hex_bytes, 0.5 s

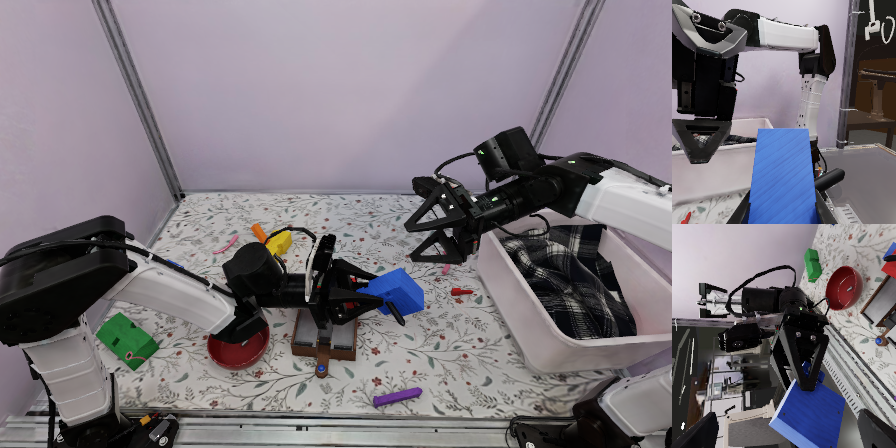R 121 337 359, -92 32 -22, 26 93 26, 93. L 58 389 304, 96 -22 -20, -20 0 -98, 36. Camera 649, 0 64 77, 100 1 0

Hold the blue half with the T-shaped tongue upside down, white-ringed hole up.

62AA818676976A99F000169086585A6D96CF9E2FFF
